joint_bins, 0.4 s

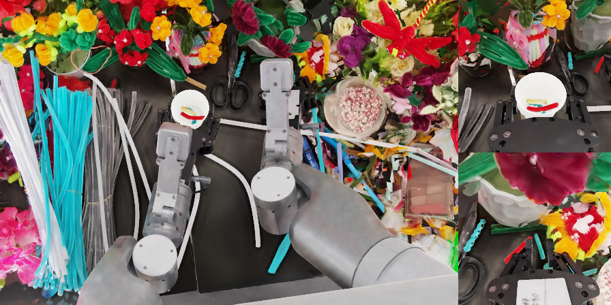R joints 6 -3 -42 -44 18 -10 -47, 434 -108 20, 84 -25 -49, -16 -96 22, 18. L joints 6 6 35 -52 -7 -28 11, 393 57 40, 91 -28 -31, -30 -95 0, 54. Camera 123 35 1035, 19 -3 -98, -14 -99 0

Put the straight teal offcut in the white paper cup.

131 124 126 141 129 119 128 0 128 128 128 128 128 128 128 193
